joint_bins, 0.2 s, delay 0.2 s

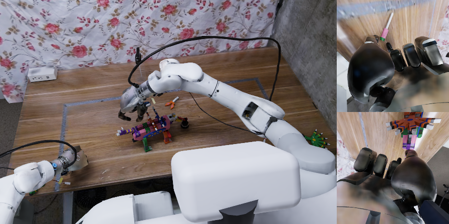R joints 2 -17 -60 -90 -34 25 58, 480 160 200, -7 -6 -100, -43 -90 8, 22, tips 2 -156 237, 3 -186 238, 9 -149 145, 31 -152 139, 49 -153 126. L joints 96 69 -21 -102 94 -34 20, 410 431 20, 36 34 -87, 69 -73 0, 27, tips -33 153 226, -31 188 223, -17 158 128, 3 162 122, 21 171 111. Camera -174 120 1060, 61 -9 -78, -15 -99 0

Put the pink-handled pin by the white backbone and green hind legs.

128 128 128 128 128 128 128 59 128 128 128 128 128 128 128 128 128 128 128 128 128 128 128 123 128 134 132 130 130 131 79 128 128 128 128 128 128 128 128 128 128 128 128 128 128 128
